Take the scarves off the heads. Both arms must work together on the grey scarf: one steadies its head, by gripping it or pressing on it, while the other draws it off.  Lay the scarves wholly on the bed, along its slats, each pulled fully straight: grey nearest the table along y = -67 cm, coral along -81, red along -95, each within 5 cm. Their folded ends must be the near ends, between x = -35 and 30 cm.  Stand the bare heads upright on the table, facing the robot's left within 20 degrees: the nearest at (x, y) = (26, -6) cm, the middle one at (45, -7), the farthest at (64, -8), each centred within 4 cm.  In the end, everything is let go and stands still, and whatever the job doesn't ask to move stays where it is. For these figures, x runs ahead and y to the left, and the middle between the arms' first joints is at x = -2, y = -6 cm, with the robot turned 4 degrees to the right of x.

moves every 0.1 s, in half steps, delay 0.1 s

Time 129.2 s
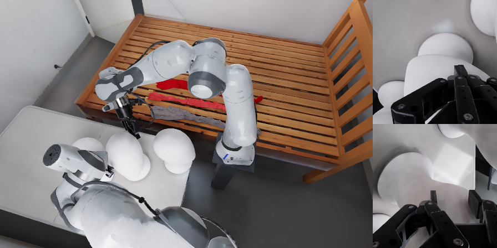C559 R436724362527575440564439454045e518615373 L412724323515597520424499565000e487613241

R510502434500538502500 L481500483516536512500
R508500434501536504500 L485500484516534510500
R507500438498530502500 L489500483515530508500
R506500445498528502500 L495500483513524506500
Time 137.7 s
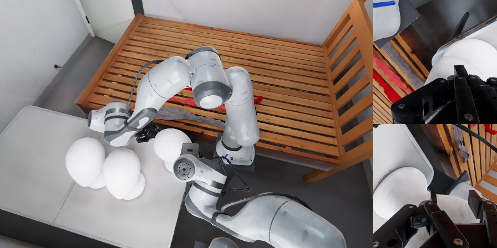C559 R463728373570569518552433553045e516616364 L506727333510591539424532444000e566617224

R503498504
hold
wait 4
R511500492 L489500510
R522500483 L479500519
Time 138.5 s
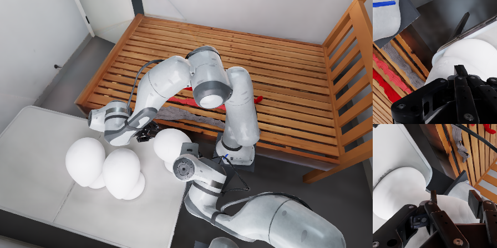C559 R464728374570568519552433553045e517616364 L506727333510591539424533444000e565616226

R525500478 L473500522
R519500481498502502500 L479502519
R514502486 L486502512500502502500
R519502481 L484498513
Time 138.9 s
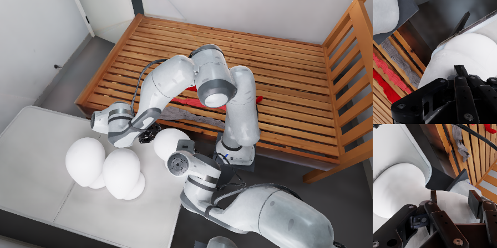C559 R467728372569570519553433552045e519614363 L503728336512592538424533444000e562614230

R517498477 L483492511
R517492477 L483484511
R520486471497504494500 L484478504505498503500
R521482466497504494500 L486474500505498505500
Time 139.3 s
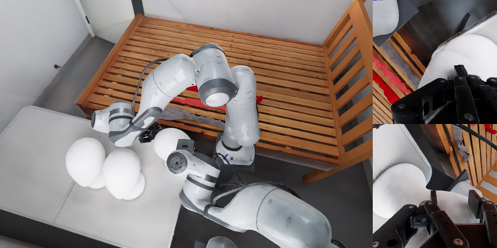C559 R467727372569570519553433552045e520614363 L503727336513592537424533445000e562614230

R522484458497504494500 L489474492505498505500
R524488456 L490478487505496505500
R528494455497508496500 L485482482505504503500
R532498459497516496500 L480486477505510505500
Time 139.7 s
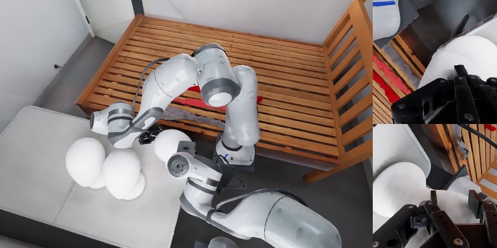C559 R468724368569570518554433551045e521613363 L504725331513592537422533446000e565616225

R537500462495524497500 L475486471505518503500
R539500462495528497500 L471484468505522505500
R540498459495532497500 L466484465505528505500
R540498458495536497500 L464486465505532505500
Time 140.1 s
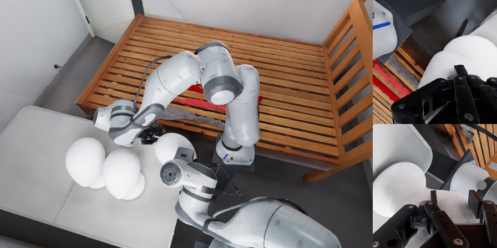C559 R472725365571570507561433542045e524612364 L502725323518592535415532458000e565616223

R542498455495540497500 L460484466505536503500
R544498455495544497500 L456486466505538503500
R541498451496546499500 L451486469504542501500
R541498449494548499500 L449486471504544501500
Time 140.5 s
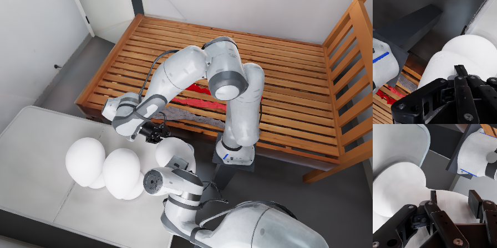C559 R479725360571569486570433523045e529609367 L496725312526592528406531485000e560613224

R538498446494550501500 L448486478504546501500
R538498442496552501500 L446488480506548501500
R533498438496552501500 L447490486504548501500
R527498437496550501500 L446490490504548501500
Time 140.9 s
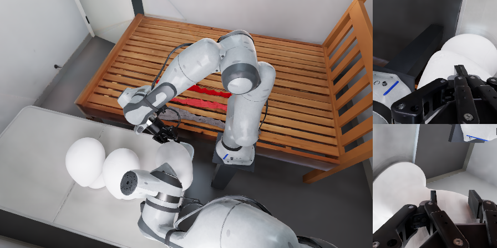C559 R487725354561569462574433496045e541606369 L485725303534592518407530519000e549608229

R521498436496548501500 L449490496504546501500
R516498435496548503500 L451490497504544499500
R510496436496546503500 L456492501504542499500
R507496438498544502500 L458492504504540497500
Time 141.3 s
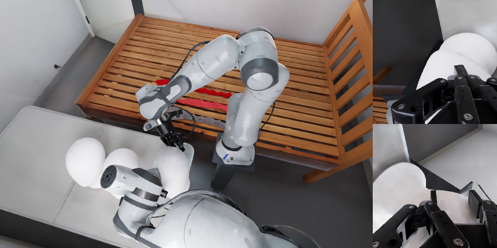C559 R492725344544569443568433472045e555603370 L473724298536593506418529550000e534605232

R497496440498538502500 L464494505504536497500
R493496440498534502500 L466494505504532497500
R488496447498530502500 L473496506504528499500
R487496451498528502500 L479496505502526500500
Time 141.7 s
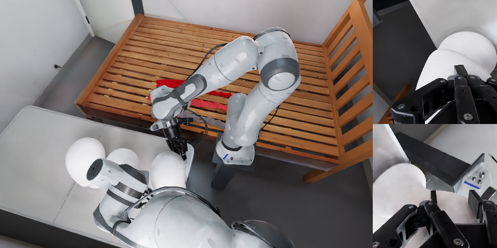C559 R494725335528569433559433455045e568603369 L463724295537593497434528570000e522604234

R483496456498524502500 L483498507502520498500
R482498460498520502500 L487500506501516496500
R479502467498516502500 L491504507501514496500
R480504473498512502500 L495506509502512498500
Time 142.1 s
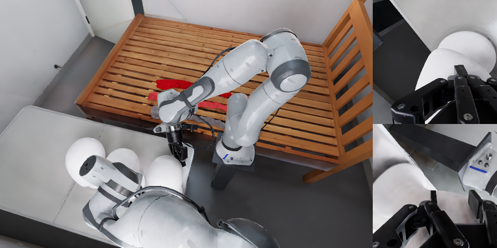C559 R492726327517569430551433446045e574604369 L456725293536593492446528579000e515604235

R483504482498508502500 L506506511502506498500
R486502488 L512508512
R487500492 L514506514
R485498494 L514506514
